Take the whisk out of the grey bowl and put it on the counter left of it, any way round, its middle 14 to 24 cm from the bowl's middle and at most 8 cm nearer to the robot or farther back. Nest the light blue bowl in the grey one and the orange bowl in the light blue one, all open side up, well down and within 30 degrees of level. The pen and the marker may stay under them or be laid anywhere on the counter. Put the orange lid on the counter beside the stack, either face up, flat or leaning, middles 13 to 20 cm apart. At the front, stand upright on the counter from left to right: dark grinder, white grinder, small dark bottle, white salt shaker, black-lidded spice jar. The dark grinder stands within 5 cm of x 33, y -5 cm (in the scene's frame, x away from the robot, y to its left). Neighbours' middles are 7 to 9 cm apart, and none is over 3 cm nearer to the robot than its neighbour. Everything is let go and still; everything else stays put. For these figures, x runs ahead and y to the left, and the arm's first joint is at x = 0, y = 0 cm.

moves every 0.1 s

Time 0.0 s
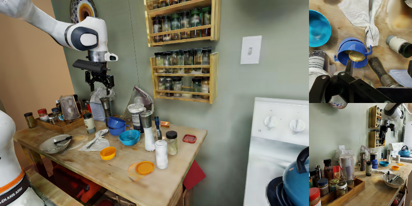C520 R425554449482598513406479528087e379458339

R511512486499503500500
R523525472499505500500
R535538453498513499500
R543547440497519497500
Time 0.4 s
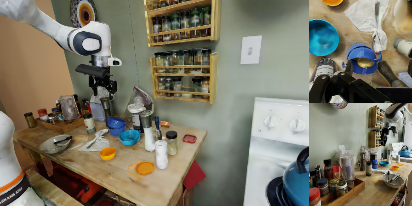C520 R431561442482598512409479536087e379458339

R543549433496525496500
R539547431495530496500
R535544432494533496500
R534543433494535495500
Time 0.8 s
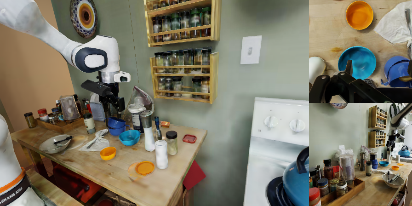C520 R445577422488599510423484562087e380458338

R534543434494536495500
R536543435494537495500
R539545437494536496500
R542547439493535496500
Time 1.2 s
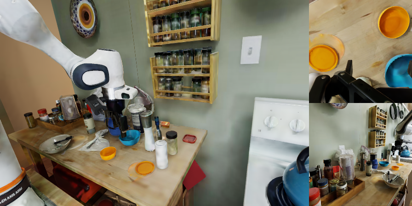C520 R456590402495600507450491586087e381458339

R548548444493533496500
R552548449493531497500
R553544463494525498500
R555539476495519498500
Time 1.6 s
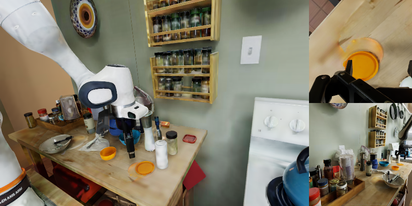C520 R469603387499600503477497597087e392459347

R547533491496513499500
R538530501497510499500
R523525505498506500500
R512519505499504500500
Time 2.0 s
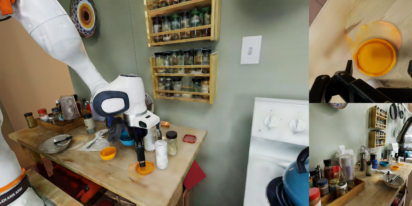C520 R477610385500600499484500599087e402463355

R506511505
R504504506
R504500506
R504499506
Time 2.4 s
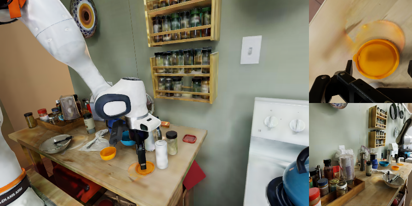C520 R478613385499600498485501599087e405464357

R504499505
R503499505
R503499505
R503499505
R503499505
R503499505
R503499505
R502500503
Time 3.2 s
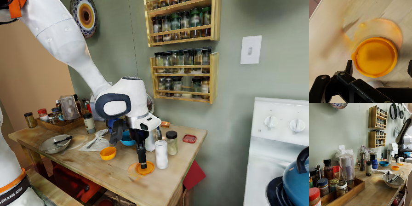C520 R479613386500600499486501599087e405464357

R502500502
hold
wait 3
R502503499500478500500
R504504498500456500500
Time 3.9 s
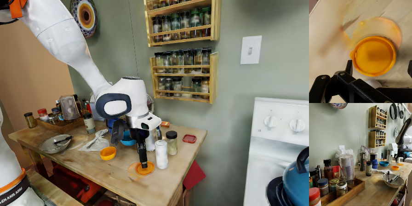C520 R479613387500600499477501597087e405464357

R504509497500449500500
R504513495501452500500
R504519494501470500500
R503524495500487500500
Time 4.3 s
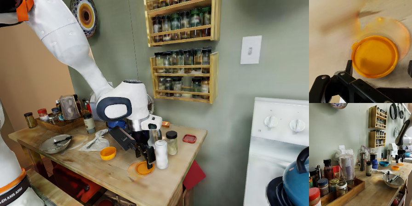C520 R479616387500600500442500582087e407465359

R503520496500495500500
R503516498500497500500
R503509498500497500500
R504505497500497500500
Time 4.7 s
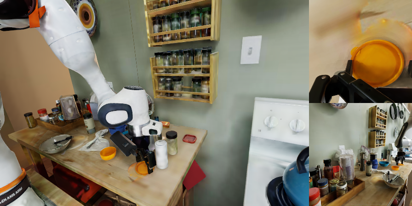C520 R479622387500600499441500581087e412468362

R504501497501497499500
R503500497501497499500
R502500496501497500500
R501500496500497500500
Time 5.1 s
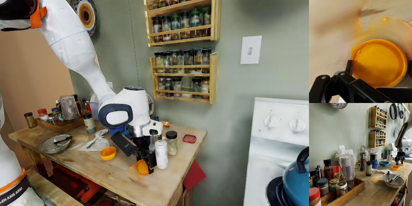C520 R480622387500600499441500581087e412468362

R501500496500497500500
R501500496500497500500
R501500496500497500500
R501500496500497500500
R501500496500497500500
R501500496500497500500
R501500496
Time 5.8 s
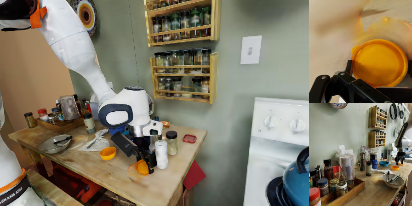C520 R480622387500600500440500580087e412468362

R501500497
R500500498
hold
hold
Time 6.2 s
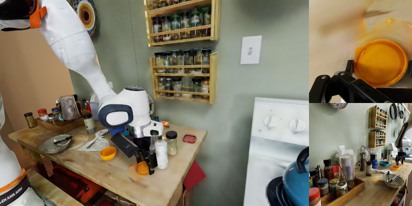C520 R480622386500600499439500579087e412468362

hold
R500499500500500500460
R500499500500500500460
R500499500500500500460
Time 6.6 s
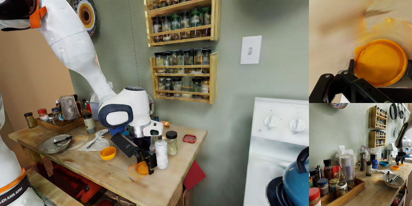C520 R480622386500600500439500579080e412468361

R500500500500500500460
R500500500500500500460
R500500500500500500460
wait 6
R500485500
R500471500
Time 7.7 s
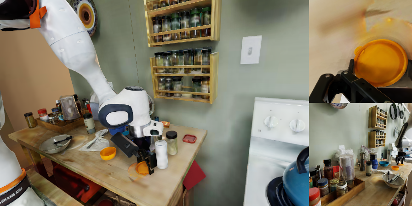C520 R480621386500600500438500579080e412468361

R499471500
R497474498
R495482498
R493489497
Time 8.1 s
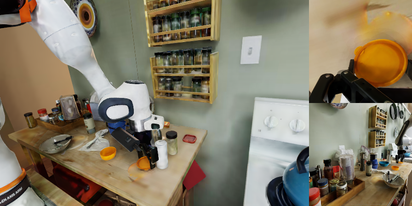C520 R482616387501600501438500578080e409466359

R492493497
R492494497
R492494497
R493494498
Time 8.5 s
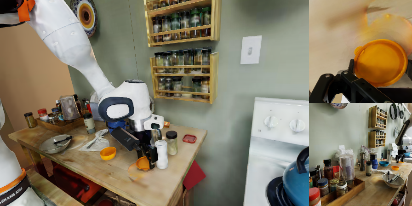C520 R481615386500600500438500578080e408465358

R494495499
R495496500
R497498500
hold
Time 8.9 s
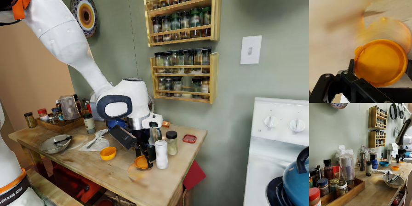C520 R480614386500600500439500579080e406465357

hold
hold
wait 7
R494487505500499500490
R486472509500498500490
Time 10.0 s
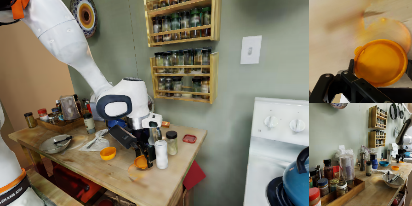C520 R480614386500600499439500579080e406464357

R464463523501496500490
R444458534501494500490
R426462541502492499490
R416467544502491499490
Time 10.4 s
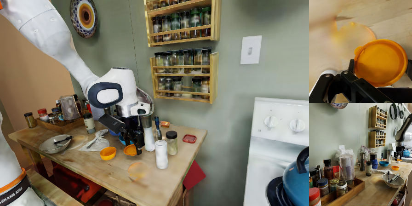C520 R465604397499600499433500574080e394460351

R414473542501490499490
R416477540501489499490
R419480538501489499490
R420482537501489499490
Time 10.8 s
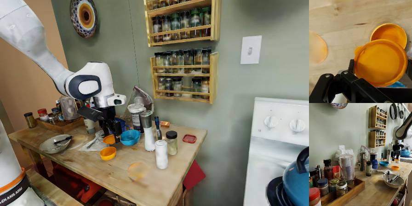C520 R440598411500600499424501565080e381458344

R420483537501488500490
R419484537502488500490
R418485535502488501490
R417486533502488501490
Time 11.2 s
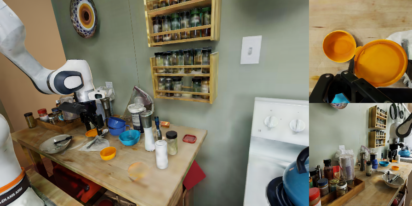C520 R416595422501600499416501554080e374458339

R415487526501488501490
R413488521501488501490
R412489518501488501490
R412489516501488501490
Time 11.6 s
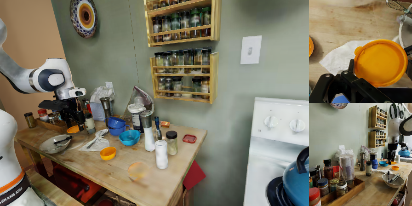C520 R393592429501600499410501543080e370459335

R416487526501489501490
R419485538501490501490
R422486551500490502490
R423490558499491503490
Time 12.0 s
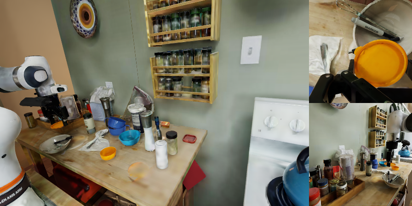C520 R367587438503600503405502530080e368459337

R424501563497491503490
R425510565496492503490
R427526565496494504490
R429539564496495504490
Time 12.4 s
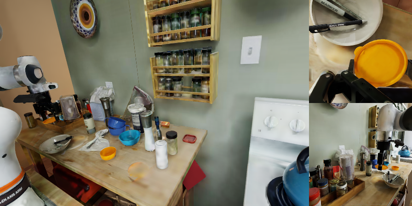C520 R347588454505600503402504522080e371460355

R440556555496498505490
R449570548497500505490
R465573534498501506490
R477570524499502505490
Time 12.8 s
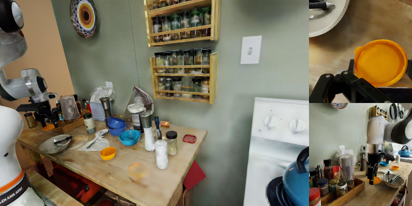C520 R335606463503600500402503520080e375468379

R486555516499501504490
R490541512500501503490
R490525511501501503490
R490515510501501503490
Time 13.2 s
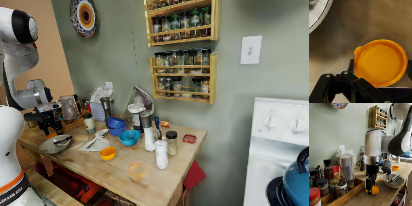C520 R335618465502600499402502521080e376474390

R491509510
R491507509
R492505509
R492505508
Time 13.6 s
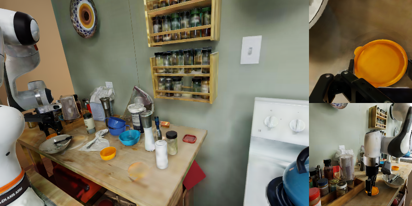C520 R334620465502600498402502521080e376475392

R492504508502500502514
R492504508502500502507
R492504507502500502507
R492503507
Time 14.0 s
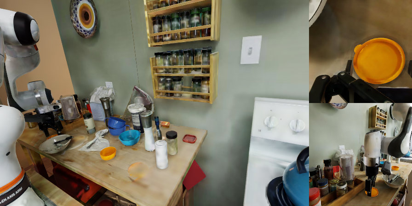C520 R334620465502600499402502520087e375475392

R492503507
R493503507
R493503507
R493503507
R493503507
R493503507
R494503505
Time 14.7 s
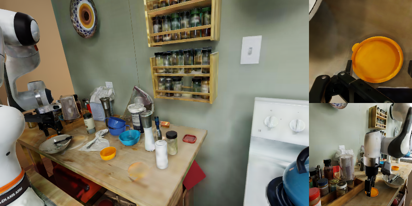C520 R333620466501600500402501520087e375475392

R495503504
R497502502
R498501502
hold
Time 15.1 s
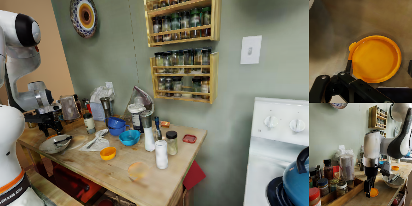C520 R333621467500600500402500520087e375476393

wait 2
R499483500
R500466500499499500500
R506460491498490499500
R515457480495480497500
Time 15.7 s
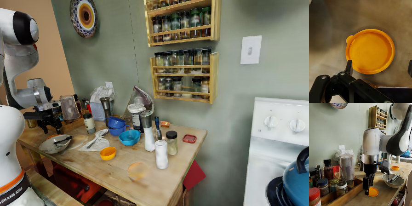C520 R332615468500600501401500517087e375474390

R528462466493467495460
R537468455491457494460
R539474451490453494460
R538477452490453494460
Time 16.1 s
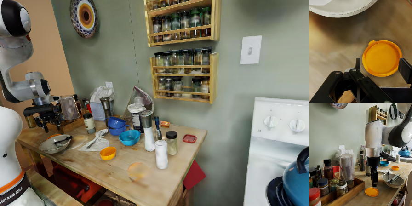C520 R338608462506600496402505482063e376469383

R535477455490453494461
R533476458491453494471
R532473461491453494481
R532470463491453494491
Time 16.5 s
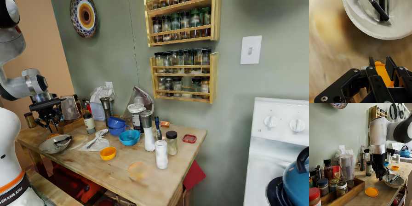C520 R347602453515599493425507434023e375464372

R534469463491453493500
R537470462491453493500
R541479458491455493500
R545488454491456494500
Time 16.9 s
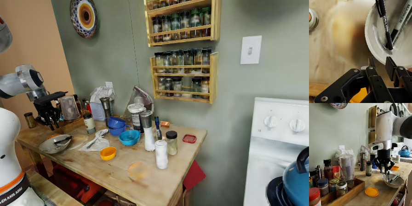C520 R355596446524597495463504407023e372461361

R541501459493466495500
R535510467495476497500
R523513479498487498500
R515512489500494499500
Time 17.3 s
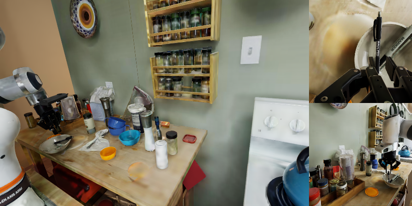C520 R363598439528596496484500401023e370459354

R510507494500497500500
R508504497
R507502497
R507502497
R507502497
R507502497
R507502497
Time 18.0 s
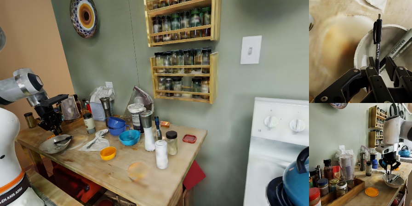C520 R364599438528596496485500401023e370459354

R506502497
R503501497
R501500497
R499499498
